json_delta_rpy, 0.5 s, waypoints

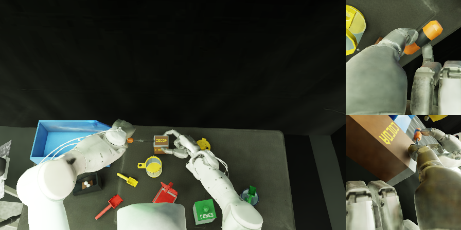R 575 -10 83, 10 94 -33, -99 13 7, 48, tips -57 -66 198, -56 -126 198, -28 -80 96, -7 -84 89, 10 -90 78. L 573 159 120, 5 15 -99, 99 -9 4, 16, tips -41 82 192, -41 107 192, -26 77 97, -6 78 93, 13 85 83. Camera 68 -38 1311, 47 0 -88, 1 -100 1

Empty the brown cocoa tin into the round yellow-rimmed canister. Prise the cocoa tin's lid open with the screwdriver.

{"right": {"position": {"x": -0.1, "y": 0.0, "z": -0.1}, "rotation": {"roll": 0.2, "pitch": -0.6, "yaw": 0.1}, "grip": 0.35, "thumb": {"thumb_x": -0.1, "thumb_y": 0.4, "thumb_z": 0.0}, "index": {"index_x": 0.0, "index_y": 0.1, "index_z": 0.0}}, "left": {"position": {"x": 0.4, "y": -32.0, "z": -18.0}, "rotation": {"roll": 1.5, "pitch": -1.0, "yaw": 1.0}, "grip": 0.00, "thumb": {"thumb_x": -0.4, "thumb_y": -0.8, "thumb_z": 0.4}, "index": {"index_x": 0.2, "index_y": -0.4, "index_z": -0.2}}}
